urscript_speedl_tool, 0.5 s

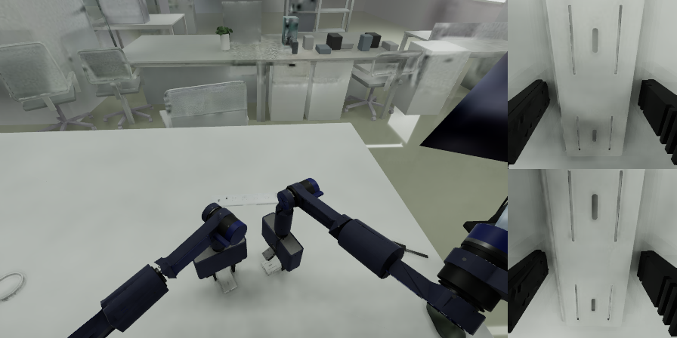R 74 727 409, -1 100 0, -49 -1 87, 53. L -98 726 366, 1 100 0, 89 -1 45, 53. Base. Camera 742, 0 64 77, 100 1 0

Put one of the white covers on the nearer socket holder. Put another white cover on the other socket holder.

speedl(in_tool([0.004, -0.003, -0.033, 0.01, 0.00, -0.01]), a=5) # right
rq_move(40) # right
speedl(in_tool([0.000, 0.000, -0.037, 0.01, 0.01, -0.01]), a=5) # left
rq_move(37) # left
set_base([0.000, 0.000, 0.000])
